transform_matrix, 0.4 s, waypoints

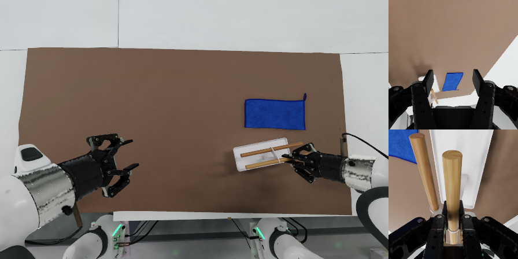R 389 -361 184, 10 47 -88, -96 -18 -21, 16. L 413 147 328, 27 -37 -89, 96 19 21, 65. Camera 444 -19 752, 9 -1 -100, 1 -100 1
right matrix: 0.256 -0.961 0.102 0.389 -0.865 -0.181 0.468 -0.361 -0.431 -0.208 -0.878 0.184; gripper: 0.016
left matrix: -0.091 0.958 0.273 0.413 0.907 0.193 -0.374 0.147 -0.410 0.214 -0.887 0.328; gripper: 0.065

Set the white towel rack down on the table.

right matrix: 0.251 -0.962 0.104 0.374 -0.867 -0.176 0.466 -0.427 -0.430 -0.207 -0.879 0.179; gripper: 0.000
left matrix: -0.093 0.960 0.266 0.415 0.908 0.191 -0.373 0.145 -0.409 0.206 -0.889 0.326; gripper: 0.064
